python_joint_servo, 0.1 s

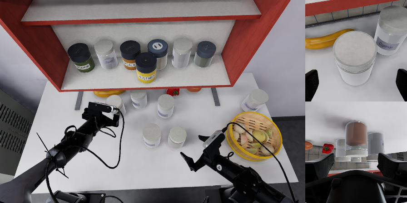R joints 37 41 -6 8 2 -5, 184 -154 120, 65 52 -55, -63 78 0, 98. L joints -16 76 -30 0 -7 -3, 341 193 144, 77 -22 -60, -28 -96 0, 96. Camera -5 1 803, 51 -1 -86, -3 -100 -1
right.servo_j([0.637, 0.721, -0.099, 0.133, 0.037, -0.084])
right.gripper.move(0.098)
left.servo_j([-0.272, 1.319, -0.529, 0.000, -0.115, -0.047])
left.gripper.move(0.096)

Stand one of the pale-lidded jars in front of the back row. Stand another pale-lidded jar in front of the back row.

right.gripper.move(0.100)
left.servo_j([-0.267, 1.339, -0.510, -0.020, -0.119, -0.043])
left.gripper.move(0.097)
